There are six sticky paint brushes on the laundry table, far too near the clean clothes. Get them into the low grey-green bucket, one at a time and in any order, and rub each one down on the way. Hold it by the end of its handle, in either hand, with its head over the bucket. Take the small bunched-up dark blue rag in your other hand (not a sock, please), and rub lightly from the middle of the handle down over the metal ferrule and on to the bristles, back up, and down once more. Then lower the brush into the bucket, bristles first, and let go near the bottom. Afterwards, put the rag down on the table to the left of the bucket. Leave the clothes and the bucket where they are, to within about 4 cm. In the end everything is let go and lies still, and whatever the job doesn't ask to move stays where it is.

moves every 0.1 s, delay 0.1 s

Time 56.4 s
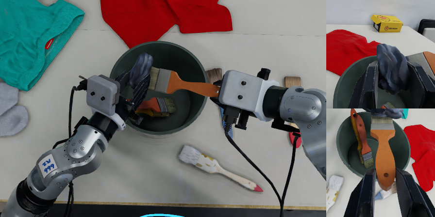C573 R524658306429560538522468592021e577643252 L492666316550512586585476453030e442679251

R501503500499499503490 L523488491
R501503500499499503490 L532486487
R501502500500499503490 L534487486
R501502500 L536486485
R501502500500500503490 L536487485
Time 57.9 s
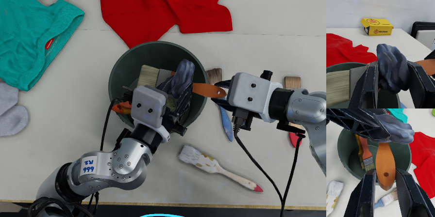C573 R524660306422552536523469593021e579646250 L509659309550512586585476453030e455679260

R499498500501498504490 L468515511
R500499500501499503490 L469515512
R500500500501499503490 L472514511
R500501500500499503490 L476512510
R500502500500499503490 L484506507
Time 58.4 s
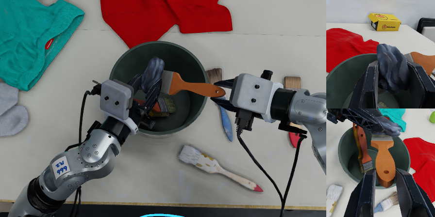C573 R524659306419547535522468592021e579647250 L497667314551513585585476453030e444680251

R500503500 L488502505
R499506502498500500490 L493496502
R499508504496501498490 L493493500
R498517509491504492490 L491488498
R499526513487506487490 L489483496
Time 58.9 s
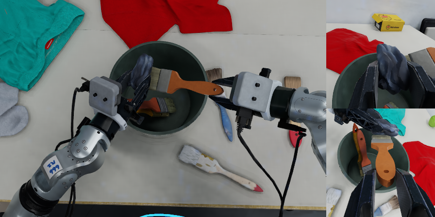C573 R522658307418546534521469593021e578648251 L492669317550512586586477454030e441680249

R501535518483507483490 L487477494
R504539520481508481490 L486475493e492492501
R507540520481508481490 L492479495e496495501
R510537518483507482490 L497485497
R511531514487506485490 L500491498
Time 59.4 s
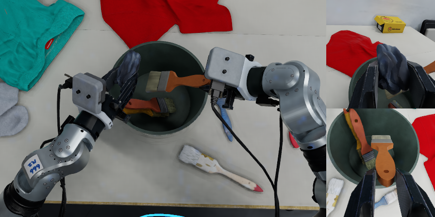C573 R520668313432568526522484596021e569644262 L487663315550513586585476454030e438677249

R511526511489505487490 L500492498
R510522508491504489490 L500493498
R509518507492503491490 L500493498
R508515506494503492490 L500494498
R507514505495502492490 L500496499
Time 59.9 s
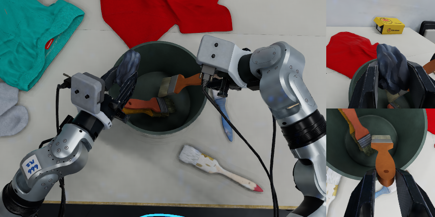C573 R523675318443580519525495597021e561642267 L487662315550512586585476453030e437677249

R507512504496502493490 L500498500
R507512504495501493490
R507512504495501493490
R507510503496501494490
R507508501498502496490
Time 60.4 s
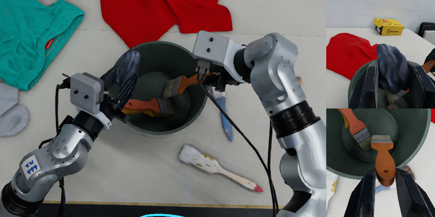C573 R524679319448584514525499597021e556641270 L487661315551511586585476453030e437677249

R505506500499501497490
R504505500499501497490
R504505499499501497490
R504505499499501497490
R503504499
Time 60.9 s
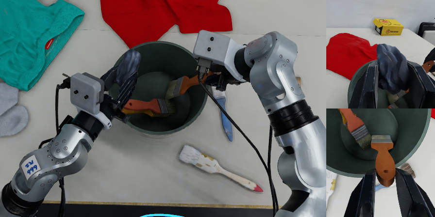C573 R525679320449585514525499597021e555641270 L487661315551511585585476453030e437677249

R503503500
R502502500
hold
hold
hold
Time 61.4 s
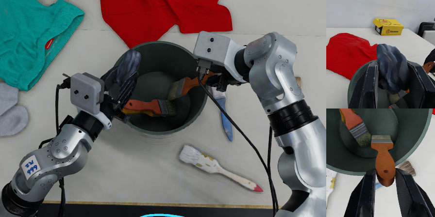C573 R525680319451586514526500597021e556641270 L487661315551511585585476453030e437677249

R500500500500500500520
R500500500500500500520
R500500500500500500516
hold
hold
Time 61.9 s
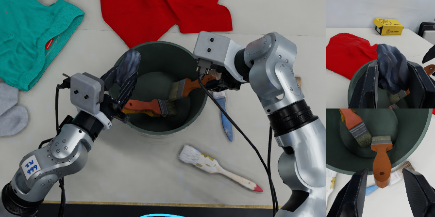C573 R525680319451586514526500597040e556641270 L487661315551511585585476453030e437677249

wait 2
R501496500501501502500
R501491499503503503500
R503482498507507507500
R504476496509510511500
R505479493510512513500
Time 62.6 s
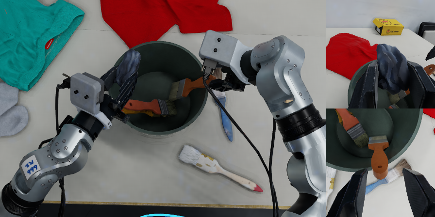C573 R528677319449583521532495594040e560642267 L487661315551511585585476453030e437677249

R504482491511512514500
R506490489511514513500
R508493488511515513500
R509500487510516513500
R510502488510516513500
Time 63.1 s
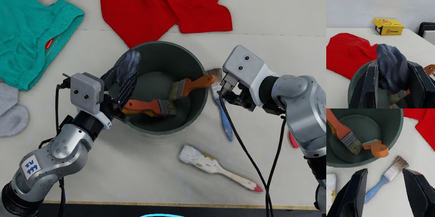C573 R533676315444570545555491583040e573650257 L487661315551511585585476453030e437677249

R511507488509517512500
R512510489509518511500
R511514490508519510500
R512517490508520508500e502534467
R511520491507521506500e497532467
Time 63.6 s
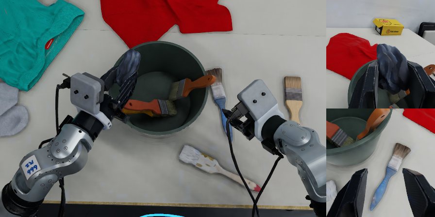C573 R538687308451558565577494563040e577667244 L487661315551511585585476453030e437677249

R508519492506519506500
R503511496505513505500
R504510497504512503500
R503512497503511501500
R503514495502511501500
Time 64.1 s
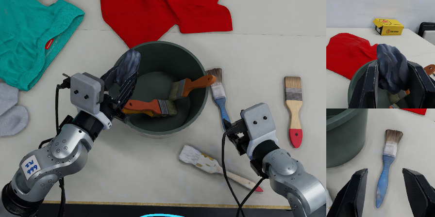C573 R540695305465551578591497542040e574678234 L487661315551511585585476453030e437677249

R502512496502509501500
R500508496501505501500
R500506497501505500500
R499507496501505500500
R498509496500505500500
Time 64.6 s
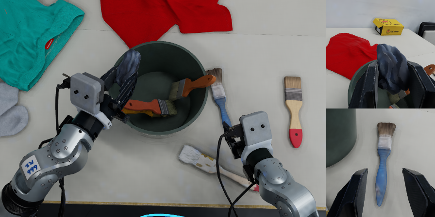C573 R541700304474549583595498531040e570682230 L487661315551511585585476453030e437677249

R499508496500505500500
R498508496500505501500
R499507495501505501500
R498504496
R498502497
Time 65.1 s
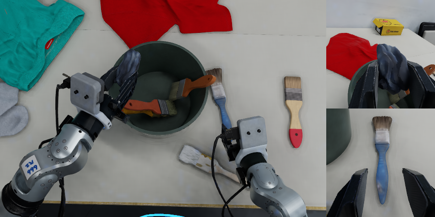C573 R541703304481549585597498523040e567685227 L487661315551511585585476453030e437677249

R498501497
R498501497
R498501496
R498501496
R497500497
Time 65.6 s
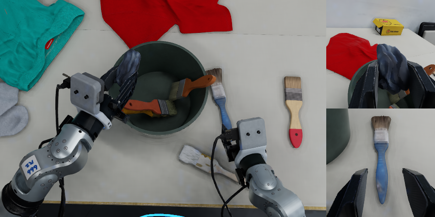C573 R541703303481548586597498522040e567685227 L487661315551511585585476453030e437677249

R498500499
hold
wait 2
R500508499499499500500
R501516498
R502522498499499499500
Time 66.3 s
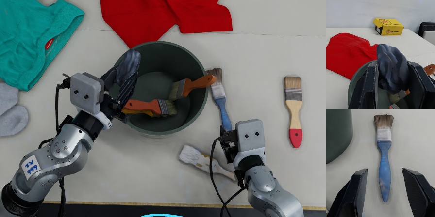C573 R540705303480548585597499523040e567686226 L487661315551511585585476453030e437677249

R503522499
R502518500
R502515501
R501510501
R501508501
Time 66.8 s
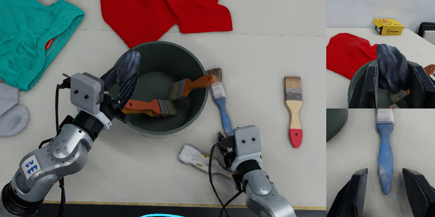C573 R541713302480549585597499524040e567686222 L487661315551511585585476453030e437677249

R501504500500499500460
R501502500500499500460
R502501500500500499475
R502501500500500499483
R502502500500500499484
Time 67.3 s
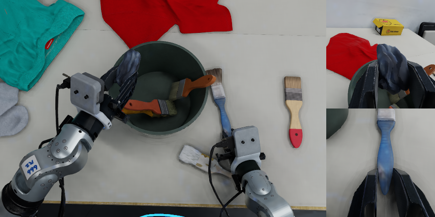C573 R541714302479549585597499525017e567686222 L487661315551511585585476453030e437677249

R502501500500500499484
R503497502 L501499499
R504492504500499498490 L502499499
R505479511501497498490 L504497498
R506467517503496499490 L507496497
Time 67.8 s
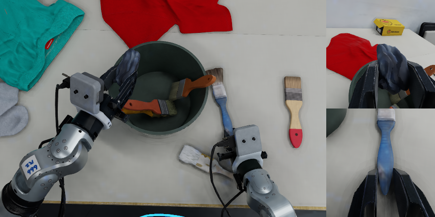C573 R542713303479549584597497526017e567685223 L486661315550511586585476454030e437677249

R504472514503497500490 L507497497
R504472512503496499490 L508498497
R505467513503495499490 L508497496
R506460516504494498490 L510496496500501500490
R504459514504492498490 L511496495
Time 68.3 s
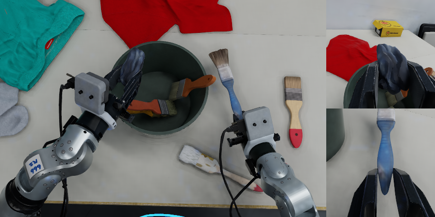C573 R545700309475547585594492532017e572680231 L489659314550510586585476454030e439676251

R504459512504491497490 L512496495501501500490
R505460512503491497490 L513496495
R502459508503489496490 L514495495
R500457505504487494490 L516494494
R499467502503490495490 L514497494
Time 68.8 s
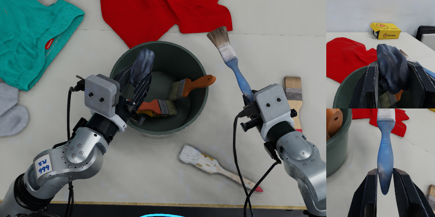C573 R546683314465545582587483546017e577670239 L494656313550509586585477453030e442676254

R495471498503488495490 L514497494499502501490
R491472493502485494490 L515496494
R488471490503483491490 L518495493
R484473489503482492490 L518496492
R481479488501482491490 L517497492
